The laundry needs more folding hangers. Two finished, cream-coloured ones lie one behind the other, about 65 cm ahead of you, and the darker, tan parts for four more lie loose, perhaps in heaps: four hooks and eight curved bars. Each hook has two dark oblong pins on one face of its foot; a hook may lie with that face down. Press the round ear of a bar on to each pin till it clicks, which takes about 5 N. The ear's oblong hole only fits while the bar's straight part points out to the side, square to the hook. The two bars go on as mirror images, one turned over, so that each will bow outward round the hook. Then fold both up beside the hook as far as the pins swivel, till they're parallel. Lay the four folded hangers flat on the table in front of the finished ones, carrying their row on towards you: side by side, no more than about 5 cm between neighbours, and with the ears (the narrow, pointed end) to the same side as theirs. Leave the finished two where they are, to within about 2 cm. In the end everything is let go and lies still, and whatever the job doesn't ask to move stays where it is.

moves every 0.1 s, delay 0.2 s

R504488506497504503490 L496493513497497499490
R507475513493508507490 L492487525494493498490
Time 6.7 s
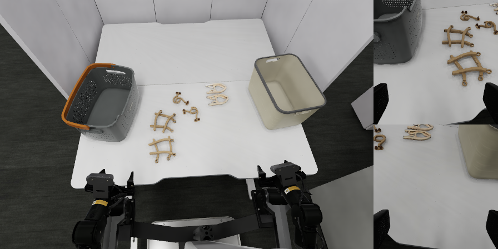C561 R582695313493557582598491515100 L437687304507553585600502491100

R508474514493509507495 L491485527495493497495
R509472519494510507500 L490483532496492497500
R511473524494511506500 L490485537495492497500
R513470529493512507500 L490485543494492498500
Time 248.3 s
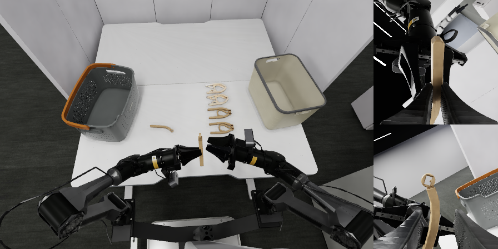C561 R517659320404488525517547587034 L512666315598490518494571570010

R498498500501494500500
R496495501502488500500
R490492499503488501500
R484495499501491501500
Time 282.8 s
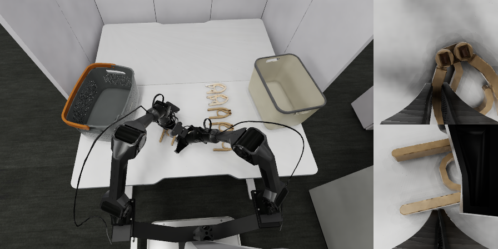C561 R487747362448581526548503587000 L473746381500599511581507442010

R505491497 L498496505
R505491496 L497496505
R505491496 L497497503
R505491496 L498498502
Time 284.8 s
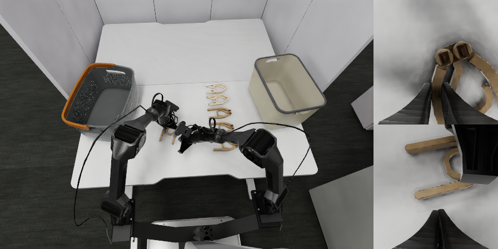C561 R491739361448581527548501588000 L473745383500599512582507443015

R525482523501508501500
R528481526502509502500
R520486519502507501500
R522489520502507501500 L500492499
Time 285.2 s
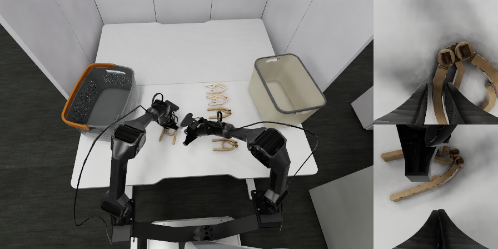C561 R499732369449580533555501583000 L473745383500599512582507443019

R525491522501508501500 L500484499
R529489525501509501500 L500478500
R523492520501507501500 L501479501
R523493521502507501500 L502478499503497498540
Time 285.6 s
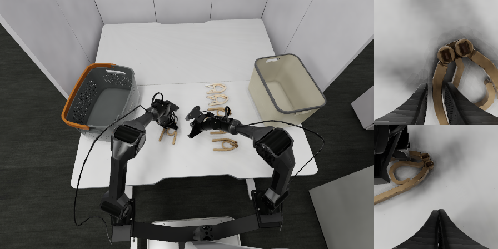C561 R507728376451578538563501578000 L473744382499599510582507443019

R525494524503508502500 L503478496504494498540
R530493528504509502500 L504477493505492497540
R523494523503508502500 L503483494504494498540
R524498524503509501500 L506489493505493497534
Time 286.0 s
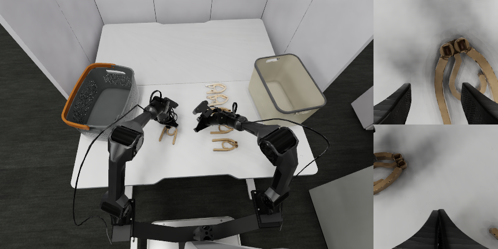C561 R515727383454578543569500572000 L472737382500599513585507447059

R523501524503509501500 L508493493506492497517
R523503524504508502500 L509494493506492496500
R521504523504508501500 L508494494506493497500
R513505516502505500500 L507495497504496497500
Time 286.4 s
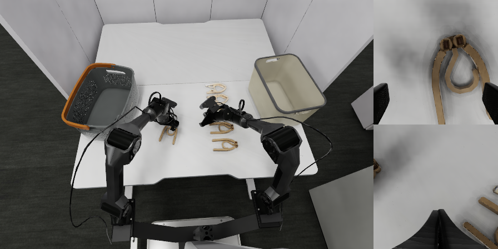C561 R523726390457576549575500566000 L473734379500599516589507456098

R507506508501503500500 L508497494506493496500
R502505505 L509498491507491494500
R500504504 L509499490507491494500
R500505503 L509500493506492494500
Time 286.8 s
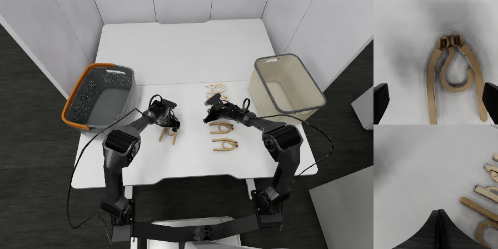C561 R528726394459574552578499562000 L474734377501598521593507463099

R500505503 L508500494505494495500
R500504502 L508501494505494495500
R500501502 L508502494505495495500
L508502495505495495500
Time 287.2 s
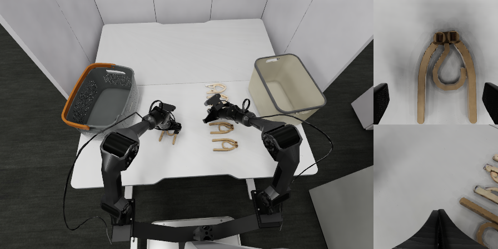C561 R528727395459574553578499562000 L475735375503597525596504473099

L507501496504496495500
L506498498503498497500
L505497499503500498500
L505496499
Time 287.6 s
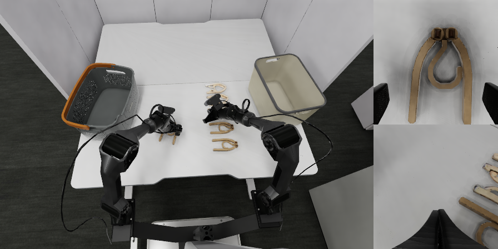C561 R528727395459574553579499562000 L476736373505596529598501479099

L505497499
L505497499
L504498500
L502499500
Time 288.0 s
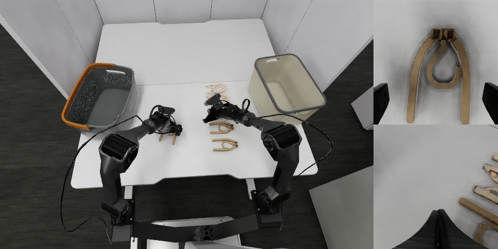C561 R528727395459574553579499562000 L477736373505595530598501479099

hold
hold
hold
hold
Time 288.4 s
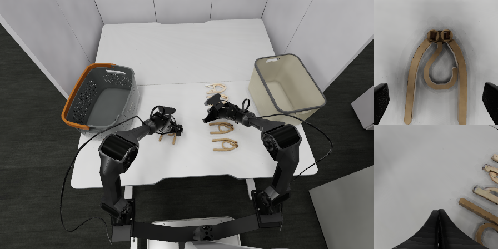C561 R528727395459574553579499562000 L477736373506595531598500479099

R512501505499503500500 L501512502500503499500
R525501510499507500500 L503525505500506498500
R536501513499509500500 L503530505500505498500
R542502515500510500500 L501531504499503499500
R536502512500508500500 L498524502
R536502511500508499500 L498517502
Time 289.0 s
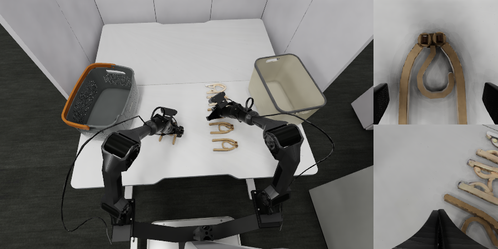C561 R535727399463574556583500556000 L479741374510594532596499472099

R538502511499509500500 L497514501
R531502508499507500500 L497512501
R519502504499504499500 L496510500
R506501501 L496508500
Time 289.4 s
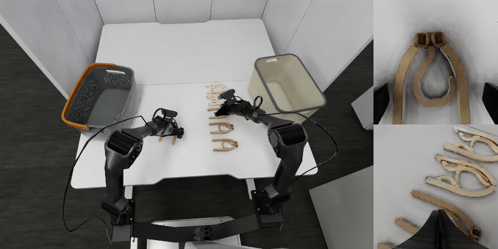C561 R547727404469574559588500547000 L480744375511594533596499472099

L496507500
R499501499 L496507500
R498501498 L496507500
R498502498 L497506500
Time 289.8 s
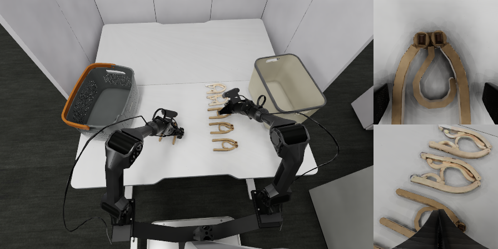C561 R551728405471575560590499544000 L480745375511594533596499472099

R498501498 L499503500499499500460
R499501498 L500501500499499500460
R499501499 L500500500500500500474
L500499500500500500492
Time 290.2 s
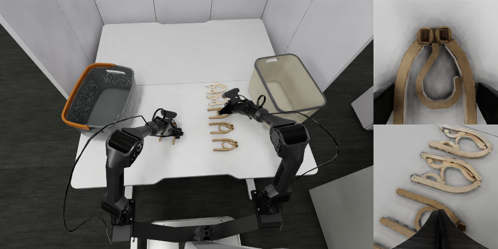C561 R551728405471575560590499544000 L479747374510594531596499473076

L500500500500500500492
L500500500500500500492
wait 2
L500486500
L501472500
L511464495500505501490
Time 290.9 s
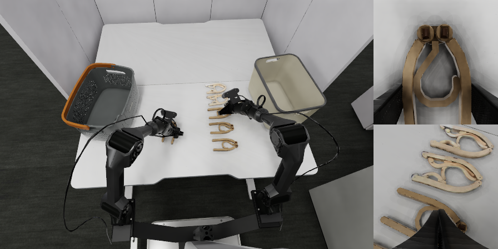C561 R551728405471575560590499544000 L479747374510595531596499473067

L522459492501510500490
L525465490501511500490
L532472485500514500490
L537478482500516501490
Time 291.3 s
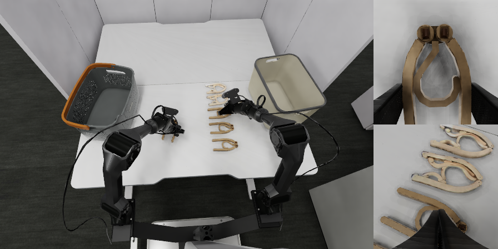C561 R551728405471575560590499544000 L481738373510595530595500469067

L537481482500517501490
L539482481501518500490
L539483480501518500490
L537484481501517500490
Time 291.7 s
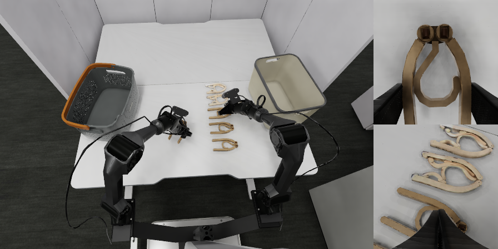C561 R551728405471575560590499544000 L492733369514595526588500453067

L538486479501517500490
L539489478500518500490
L536492479500517501490
L536495478499518501490
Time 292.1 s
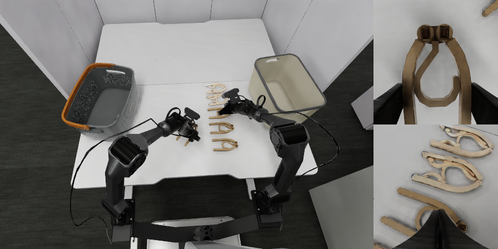C561 R551728405471575560590499544000 L504729364519595524578501437067

L537497476499518501490
L534497478499517500490
L535498476500518500490
L536499475500519500490
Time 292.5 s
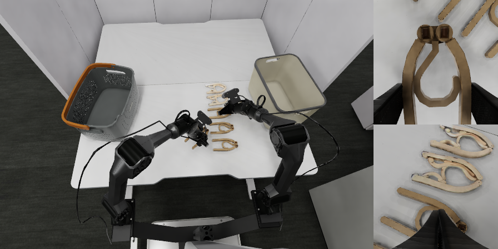C561 R551728405471575560590499544000 L516728358522595519565500424067

L533500477500517500490
L534501475500517500490
L535502474500518500490
L532502476500517500490
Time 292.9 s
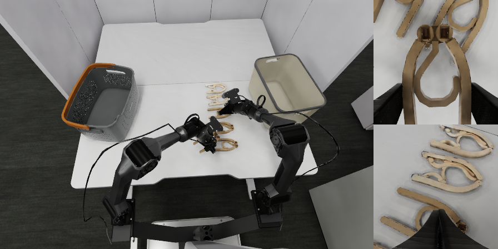C561 R551728405471575560590499544000 L527729351526595515549500413067

L533503475499518500490
L534504474499518499490
L531504475499517499490
L531509474500517499490
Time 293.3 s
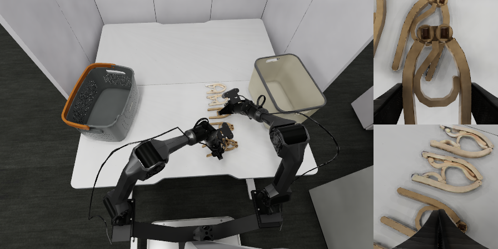C561 R551728405471575560590499544000 L537730345528595509532500405067

L529512475500517499490
L526513477500515499490
L518516482500511499490
L511516488500506500490
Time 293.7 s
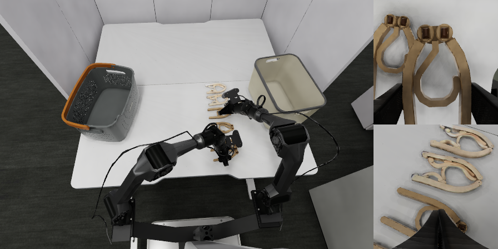C561 R551728405471575560590499544000 L547734339531595504514499401067

L508516493500504499490
L507511496
L506508497
L505506497
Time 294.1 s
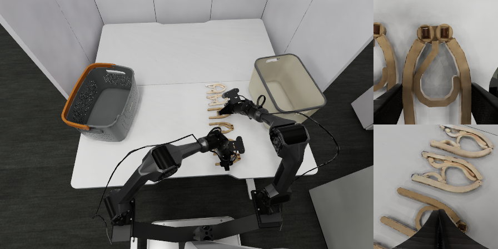C561 R551728405471575560590499544000 L550741335530595500507498400067

L503507496
L502508496
L502509496
L502509496
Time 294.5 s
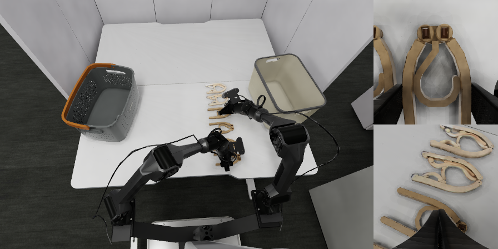C561 R551728405471575560590499544000 L551743336531595501506499400067

L502506496
L502503496
L502500496
L502499496
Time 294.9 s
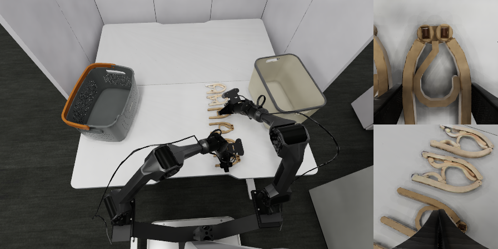C561 R551728405471575560590499544000 L551746335531595501506499400067

L502499496
L502499497
L502499497
L501498499
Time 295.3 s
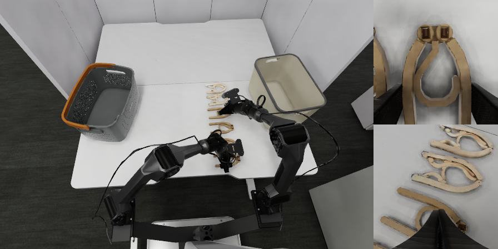C561 R551728405471575560590499544000 L551747335531595500506499400067

hold
hold
hold
R500500500500500500540 L500499500500500500516
R500500500500500500540 L500499500500500500516
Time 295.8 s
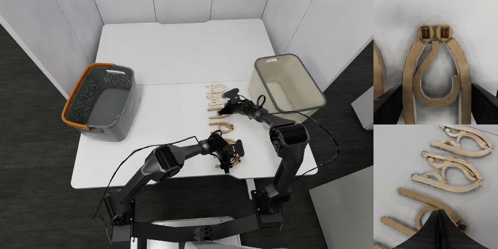C561 R551728405471575560590499544000 L551746334531595500506498400067

R500500499500500500540 L500499500500500500511
R500500500500500500529
R500500500500500501515
R500500500500500501505
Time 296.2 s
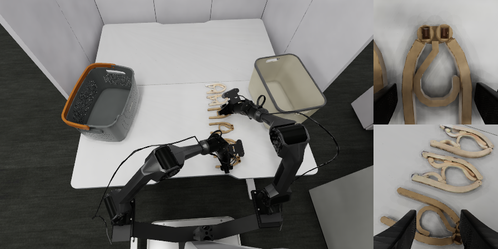C561 R551728405471575560590499544050 L551746334531595500506498400081

hold
hold
hold
R511501502500503500500
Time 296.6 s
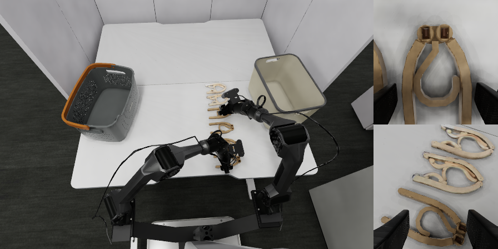C561 R551728405471575560589499545059 L551746334531595500506498400081

R521501504500506500500
R533502506500508500500 L500484500
R541502507500510500500 L500470500
R530502505500507500500 L501458501501500498500
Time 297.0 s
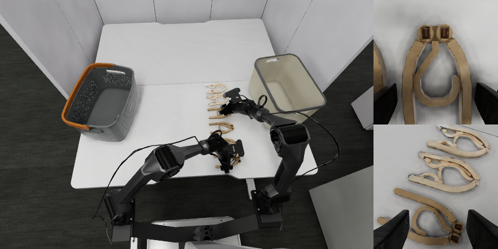C561 R553728405472575560590500543059 L551746334531595500506498400081

R516501502500504499500 L501453502503500496500
R506501500 L501456503504500495500
R501501499 L500457503504500494500
L499458502505500494500
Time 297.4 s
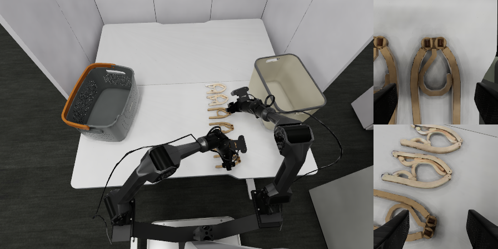C561 R563728408476575562593500536059 L552733334535594501505499400081

L498458502505500493500
L498472501503500496500
L498472502504499496500
L498468502504499495500
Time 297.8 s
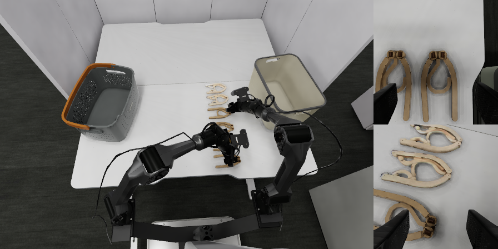C561 R563728408477575562594500535059 L553718335543590506506504400081

L498461502505499493500
L498470501504500495500
L498470501504500495500
L498468501504500495500
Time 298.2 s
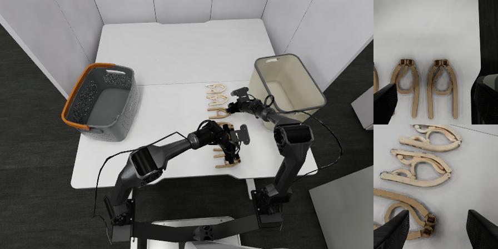C561 R563728407477575562594499535059 L553705336550586511507508401081

L498464501504500494500
L499469502504500495500
L499473502504500495500
L499478502503500496500
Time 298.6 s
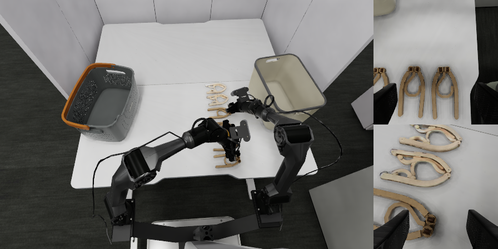C561 R563728407477575562594499535059 L552696335555583513507511401081

L499480502503500497500
L499482502503500497500
L499485502502500498500
L499487502502500498500
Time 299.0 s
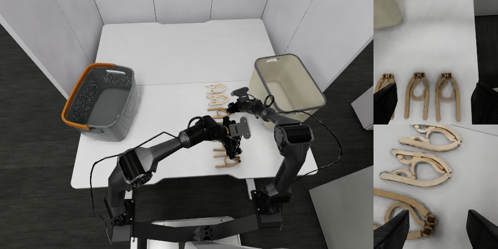C561 R563728407477575562594499535059 L552689336558580515508513401081

L500489502
L499489502502500498500
L499489502
L499490502
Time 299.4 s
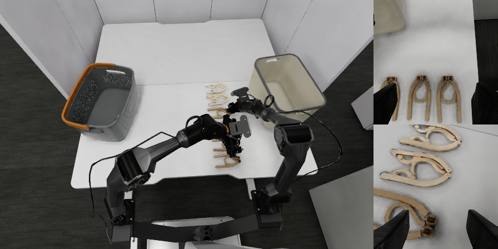C561 R563728407477575562594499535059 L552685335560578516508514401081

L500493502
L500496503
L500498502
L499499502
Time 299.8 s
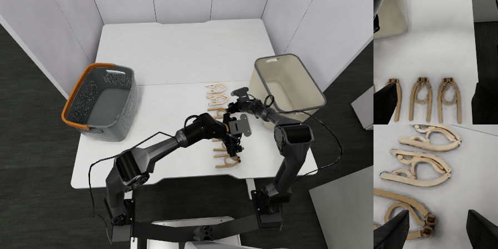C561 R563728407477575562594499535059 L552683335561577517508515401081

L499499503
L499499503
L499499502
L500500502
L500500502
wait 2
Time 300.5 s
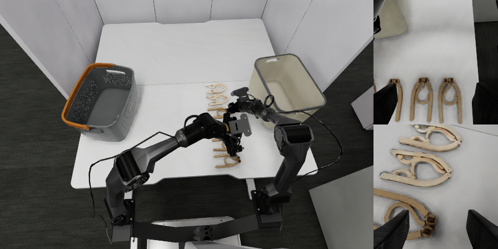C561 R563728407477575562594499535059 L552682336561577517508515402081

hold
hold
hold
hold
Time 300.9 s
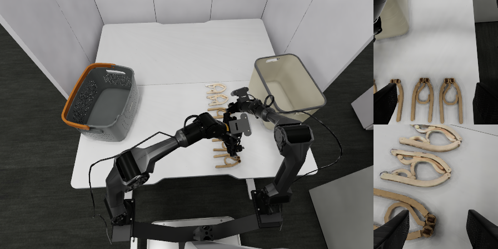C561 R563728407477575562594499535059 L552682336561577517508516402081

hold
hold
hold
hold
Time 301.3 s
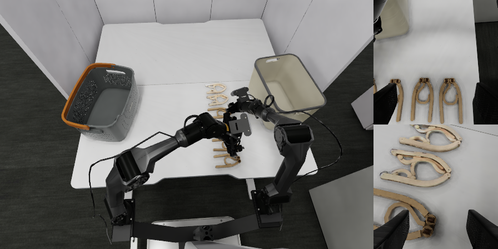C561 R563728407477575562594499535059 L552682336561577517508516402081

hold
hold
hold
hold
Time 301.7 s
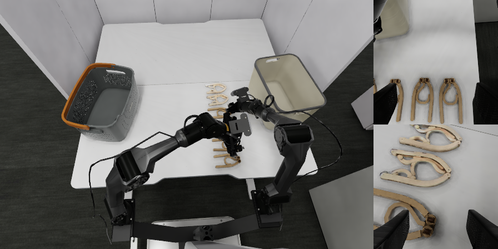C561 R563728407477575562594499535059 L552682336561577517508516402081

done
